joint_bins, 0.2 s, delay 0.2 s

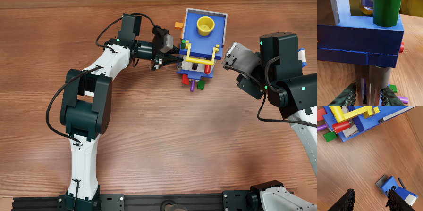R joints 13 73 74 -54 6 -47, 333 -198 264, 60 1 -80, 67 -55 50, 30. L joints -14 133 95 -14 72 51, 448 -34 134, -6 -97 -24, -100 7 -1, 21. Camera 18 46 899, 33 -1 -95, -3 -100 0

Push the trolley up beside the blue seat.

126 108 94 146 134 104 51 122 125 117 155 124 109 47
